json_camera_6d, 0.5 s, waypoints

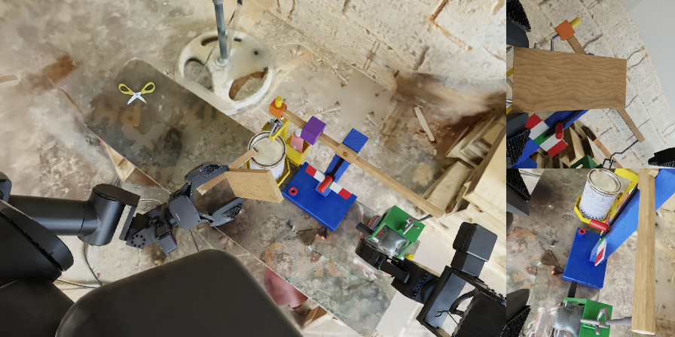R 252 168 690, -23 -20 95, 86 41 29, 82. L -38 31 775, 89 -46 8, 41 85 33, 72. Camera 995, 0 -36 -93
{"right": {"position": [0.252, 0.168, 0.690], "rotation": [0.446, -0.892, -0.077, 0.864, 0.407, 0.295], "gripper": 0.082}, "left": {"position": [-0.038, 0.031, 0.775], "rotation": [0.216, 0.261, -0.941, 0.412, 0.850, 0.330], "gripper": 0.072}}

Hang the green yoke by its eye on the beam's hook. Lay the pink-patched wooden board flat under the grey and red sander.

{"right": {"position": [0.196, 0.167, 0.640], "rotation": [0.275, -0.935, 0.224, 0.691, 0.354, 0.630], "gripper": 0.082}, "left": {"position": [0.035, 0.059, 0.730], "rotation": [0.016, 0.735, -0.678, 0.434, 0.606, 0.667], "gripper": 0.031}}
